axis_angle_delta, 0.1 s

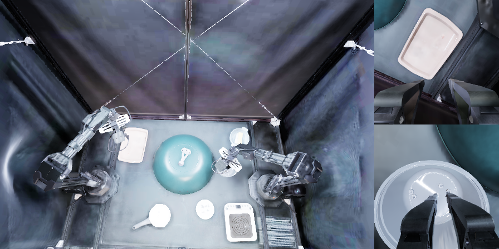R 111 -227 35, -16 22 -96, 78 63 1, 11. L 244 350 207, 2 0 -100, -48 88 -1, 35. Camera -213 4 1236, 44 -1 -90, 2 -100 2

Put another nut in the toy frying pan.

right position: -0.8 0.5 -1.7; rotation: 0.22 0.65 0.73 0.9; gripper: 1.2
left position: 0.0 0.0 0.0; gripper: 3.6
